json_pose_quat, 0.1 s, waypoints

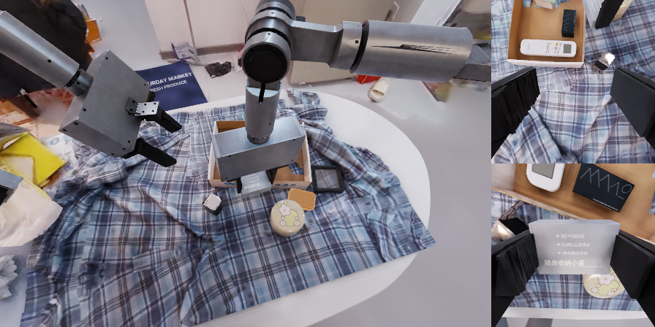R 593 -21 84, 1 1 -100, 29 -96 -1, 61. L 638 145 164, 1 -50 -87, -100 -1 0, 72. Base. Head 0 60. Camera 372 -1 537, 50 -1 -86, -1 -100 0
{"right": {"position": [0.593, -0.021, 0.084], "rotation": [0.006, -0.989, -0.145, -0.005], "gripper": 0.061}, "left": {"position": [0.638, 0.145, 0.164], "rotation": [0.180, 0.687, -0.679, 0.183], "gripper": 0.072}, "base": [0.000, 0.000, 0.000], "head": [-0.001, 1.049]}

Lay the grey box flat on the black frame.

{"right": {"position": [0.599, -0.065, 0.078], "rotation": [0.000, -0.953, -0.304, -0.002], "gripper": 0.060}, "left": {"position": [0.638, 0.144, 0.164], "rotation": [0.182, 0.687, -0.678, 0.186]}, "head": [0.000, 1.045]}
